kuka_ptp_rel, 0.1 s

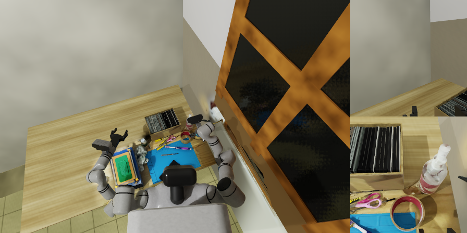R joints 56 109 -79 -94 -152 -114 195, 436 -142 135, 39 11 -92, 30 -96 1, 41. L joints -4 -111 38 123 111 81 -150, 418 329 276, 93 -24 -27, -26 -96 -4, 64. Camera -171 -7 1317, 54 -1 -84, -5 -100 -3

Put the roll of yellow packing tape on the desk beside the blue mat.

R: PTP_REL {A1 1.19, A2 -0.07, A3 0.19, A4 1.73, A5 0.55, A6 -0.66, A7 0.02}
R: GRIP(33.9)
